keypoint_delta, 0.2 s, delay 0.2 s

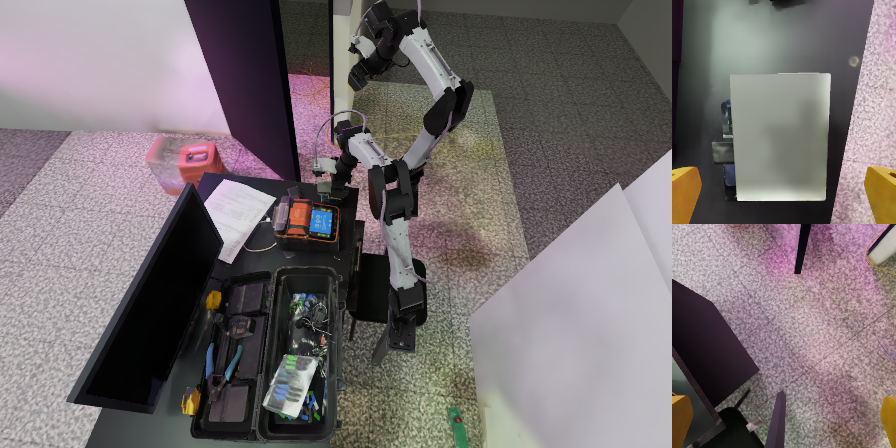R 91 669 948, -36 87 33, 68 0 73, 94. L -9 911 710, -36 93 0, -4 -2 100, 82. Camera 985, 0 86 52, 100 0 0

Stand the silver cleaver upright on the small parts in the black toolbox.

L491522494505504490503497499
